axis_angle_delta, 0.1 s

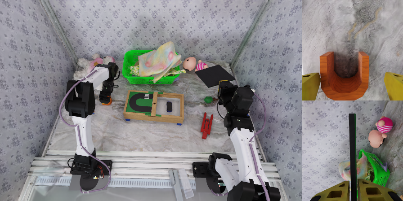R 333 -321 276, 98 3 -20, -19 -14 -97, 6. L 409 294 48, 4 31 -95, 100 -2 3, 74. Camera -171 -8 869, 56 2 -83, 3 -100 -1

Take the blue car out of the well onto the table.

right position: 0.0 0.0 0.0; rotation: 0.75 0.65 -0.11 0.1; gripper: 0.0
left position: -0.9 -1.5 5.8; rotation: 0.01 0.74 -0.67 2.8; gripper: 7.4
